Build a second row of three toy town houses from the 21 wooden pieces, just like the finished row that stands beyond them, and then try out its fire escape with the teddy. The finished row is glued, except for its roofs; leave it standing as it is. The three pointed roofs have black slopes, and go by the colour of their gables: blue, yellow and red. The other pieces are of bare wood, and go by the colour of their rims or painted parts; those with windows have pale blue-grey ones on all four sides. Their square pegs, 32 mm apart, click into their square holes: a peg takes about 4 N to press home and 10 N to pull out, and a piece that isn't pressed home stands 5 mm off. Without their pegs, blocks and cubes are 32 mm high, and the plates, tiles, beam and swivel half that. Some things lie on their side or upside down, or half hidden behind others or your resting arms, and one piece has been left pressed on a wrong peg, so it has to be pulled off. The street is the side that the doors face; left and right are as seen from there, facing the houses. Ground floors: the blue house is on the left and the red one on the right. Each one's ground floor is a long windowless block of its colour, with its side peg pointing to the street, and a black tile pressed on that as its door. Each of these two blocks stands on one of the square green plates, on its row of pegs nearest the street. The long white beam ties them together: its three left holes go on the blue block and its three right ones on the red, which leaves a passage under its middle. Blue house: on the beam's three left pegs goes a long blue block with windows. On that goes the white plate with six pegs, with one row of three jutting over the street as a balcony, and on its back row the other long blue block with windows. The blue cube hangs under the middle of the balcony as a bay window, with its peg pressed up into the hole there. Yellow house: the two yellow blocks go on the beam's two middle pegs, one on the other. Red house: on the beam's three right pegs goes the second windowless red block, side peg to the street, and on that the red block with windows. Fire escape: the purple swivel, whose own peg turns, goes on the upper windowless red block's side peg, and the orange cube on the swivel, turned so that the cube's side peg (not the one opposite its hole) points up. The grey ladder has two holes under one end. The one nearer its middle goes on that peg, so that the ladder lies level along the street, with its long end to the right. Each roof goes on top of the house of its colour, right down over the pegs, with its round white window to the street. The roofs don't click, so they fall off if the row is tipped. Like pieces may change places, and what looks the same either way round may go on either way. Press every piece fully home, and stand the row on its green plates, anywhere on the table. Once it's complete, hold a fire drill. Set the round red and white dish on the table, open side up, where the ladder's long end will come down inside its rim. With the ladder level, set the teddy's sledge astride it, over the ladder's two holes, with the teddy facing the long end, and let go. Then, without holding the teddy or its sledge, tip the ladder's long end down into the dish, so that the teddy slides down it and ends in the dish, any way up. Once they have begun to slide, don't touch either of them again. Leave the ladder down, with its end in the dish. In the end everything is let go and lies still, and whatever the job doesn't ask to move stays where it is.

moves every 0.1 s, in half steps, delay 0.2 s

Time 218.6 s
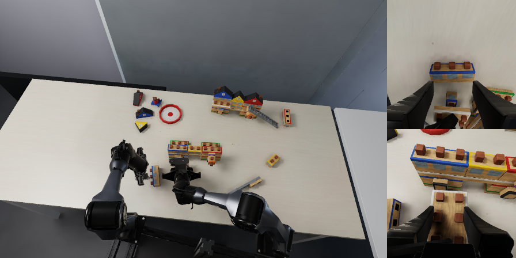C559 R493747345501570572600498501045 L453744339525597504486500599056

R499512499
R497512497
R499510499
R499508499
R499504499
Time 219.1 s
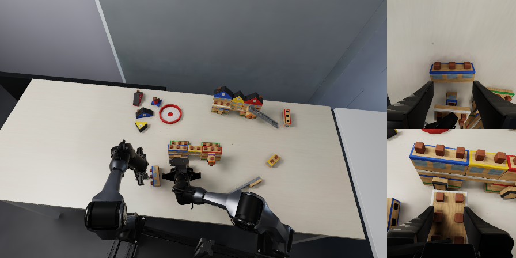C559 R493748345500570571600498501045 L453744339525597504486500599056

hold
hold
hold
R500504500
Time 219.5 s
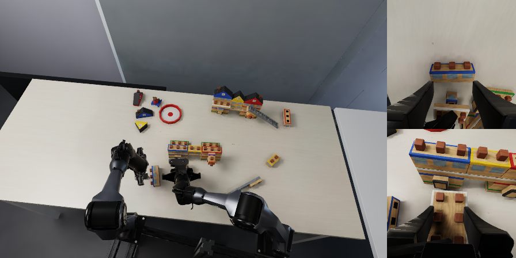C559 R493749345500571571600498502045 L453744339525597504486500599056

R500510500
R506532495497502497490
R512552489493502493490
R519566486489502488490
R525580480487502485490
R524570482488502487490
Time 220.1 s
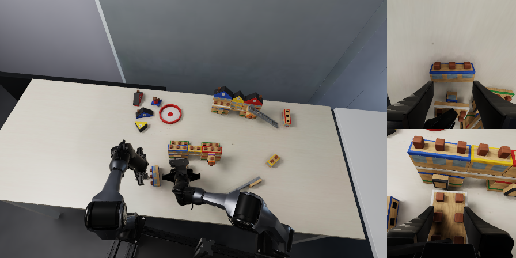C559 R493751345501570571600499500045 L453744339525597504486500599056

R524568482488502487490
R527566482490502485490
R525566483490502485490
R518548487492500488490
R512530492496500493490
R506512498499500496490
R501496501501498499490
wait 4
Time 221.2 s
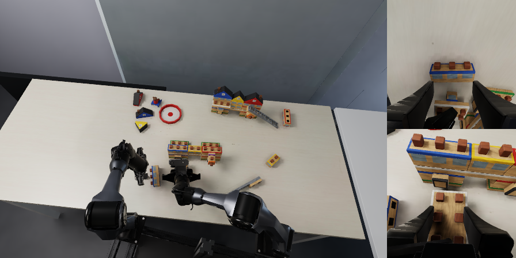C559 R493751345500570571600498501045 L453744339525597504486500599056

R501472501499498501490 L499518499504498499500
R501442501498496504490 L497536500507496499500
R501442501 L497534500508498501500
R498426510492488499490 L497532503504500502540
R496418517482480495490 L501532501496502501540
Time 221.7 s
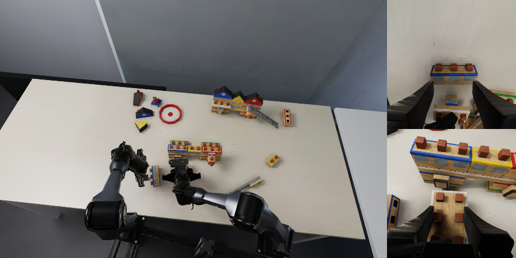C559 R493748345499571571600498504045 L453746339525597505484499599056

R493420522476470491490 L501526499494502500527
R492426521476466491490 L501518499497504500508
R495442518479462492490 L500510497
R495450515481460493490 L500506497
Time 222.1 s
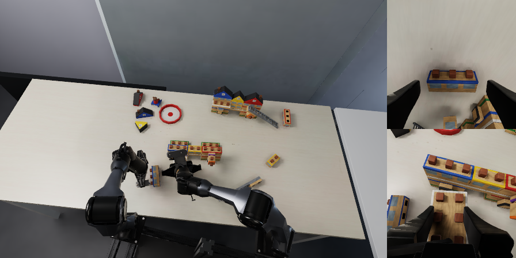C559 R492738347493577563599495517045 L453750339525597504482501598097

R493454514483460496490 L502506496
R491456514483458499490 L502506496
R491456514486456502490 L501504499
R491458514487454503490
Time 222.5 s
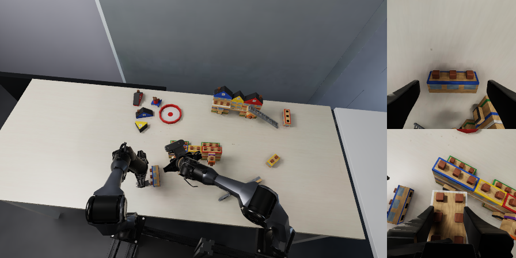C559 R491733350484586549591493541045 L453751339525597504483501599097

R491462514491454505490
R488464513494454508490
R487468512495454510490
R485470513496454511490
